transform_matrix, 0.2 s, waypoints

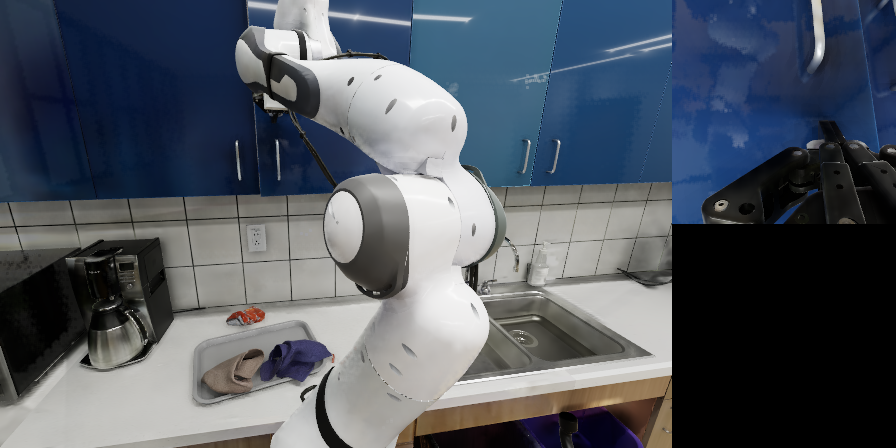R 526 92 784, 79 20 -58, -23 97 2, 0. Camera -364 86 751, 94 -17 -28, -18 -98 0
matrix: -0.565 -0.234 0.791 0.526 -0.122 0.972 0.200 0.092 -0.816 0.017 -0.578 0.784; gripper: 0.000

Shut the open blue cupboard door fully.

matrix: -0.552 -0.185 0.813 0.548 -0.102 0.983 0.155 0.079 -0.828 0.003 -0.561 0.782
